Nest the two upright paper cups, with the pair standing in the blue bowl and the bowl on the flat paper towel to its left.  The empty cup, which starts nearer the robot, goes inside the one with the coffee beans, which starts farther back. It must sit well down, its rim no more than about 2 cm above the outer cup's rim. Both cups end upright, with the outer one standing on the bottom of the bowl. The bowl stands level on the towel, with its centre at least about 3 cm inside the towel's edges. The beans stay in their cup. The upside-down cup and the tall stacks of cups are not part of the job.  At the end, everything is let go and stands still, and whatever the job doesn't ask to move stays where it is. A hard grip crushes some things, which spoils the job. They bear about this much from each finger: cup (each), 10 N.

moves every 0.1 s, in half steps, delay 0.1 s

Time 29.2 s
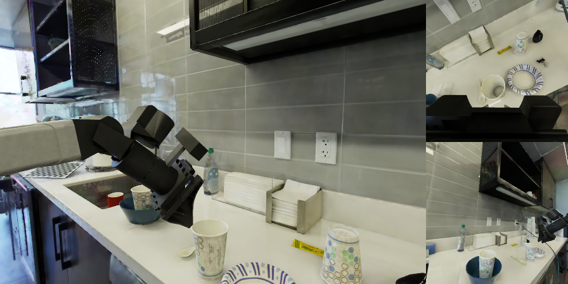C506 R486554368562563546539526411036

R506474497511492489500
R499472508511492489500
R499472508509494489500
R499472508509496489500
R501472506509498491500
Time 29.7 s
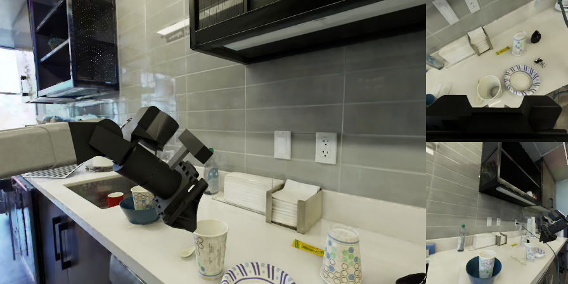C506 R488554366562563547540527412036

R502476504509498491500
R502484504505500495500
R502492504
hold
hold
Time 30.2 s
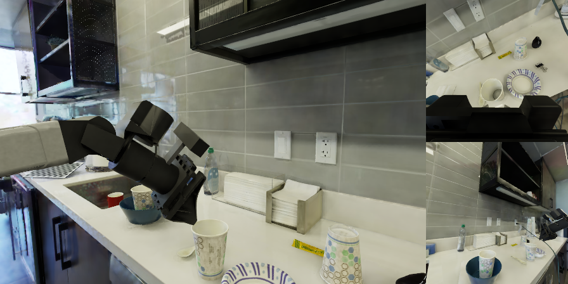C506 R488550367564558550542528414036

hold
R519516508
R538528519
R557548529
R569562532
R563564527
